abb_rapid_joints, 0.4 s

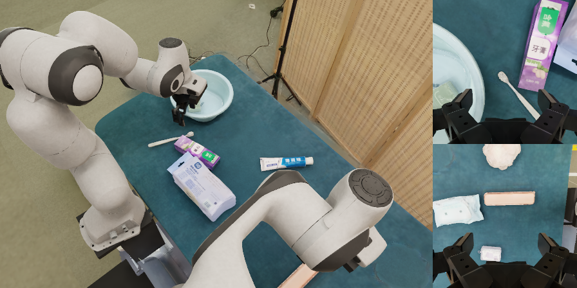R joints 0 -40 1 -152 0 113 45, 337 -243 322, 2 -1 -100, -100 -2 -2, 85. L joints -1 -8 24 -155 -5 147 42, 371 393 133, 2 -10 -99, -86 -51 3, 85. Camera 16 -269 1109, 32 43 -85, 80 -60 0
T_ROB_R: MoveAbsJ [0.4,-40.4,0.7,-152.4,0.0,113.0,45.0], vmax, fine, tool0;
T_ROB_R: g_MoveTo 84.9;
T_ROB_L: MoveAbsJ [-0.8,-7.9,24.4,-155.5,-4.7,147.1,41.6], vmax, fine, tool0;
T_ROB_L: g_MoveTo 84.9;

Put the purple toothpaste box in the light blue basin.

T_ROB_L: MoveAbsJ [-1.1,-15.5,23.3,-164.4,-0.9,149.6,47.3], vmax, fine, tool0;
T_ROB_L: g_MoveTo 85.0;
